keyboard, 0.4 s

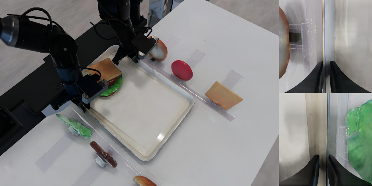R -178 511 218, 3 95 -30, -63 -22 -74, 9. L -20 510 401, 21 98 5, -64 18 -75, 8. Camera 544, -1 89 46, 100 2 0

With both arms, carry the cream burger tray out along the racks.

R> f8 x9 L> f9 x8
